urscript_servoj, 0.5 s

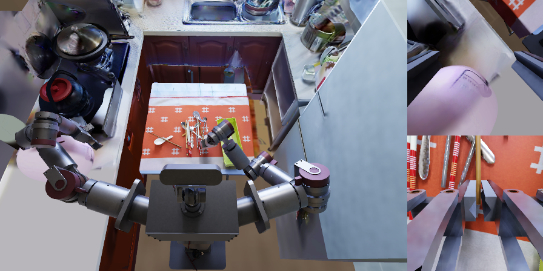R joints 147 -108 -108 -70 -1 108 29, 390 -47 25, 34 8 -94, 23 -97 0, 6. L joints -9 29 -52 -124 -117 130 -44, 299 484 275, 27 2 -96, -66 -72 -20, 82. Camera -200 -30 1222, 49 0 -87, 1 -100 1
servoj([2.5717, -1.8853, -1.8797, -1.2235, -0.0112, 1.8865, 0.5026]) # right
rq_move(236) # right
servoj([-0.1649, 0.5034, -0.9123, -2.1603, -2.0386, 2.2767, -0.7606]) # left
rq_move(1) # left

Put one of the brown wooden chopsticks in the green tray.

servoj([2.5958, -1.8715, -1.9083, -1.2248, 0.0291, 1.9056, 0.5304]) # right
rq_move(255) # right
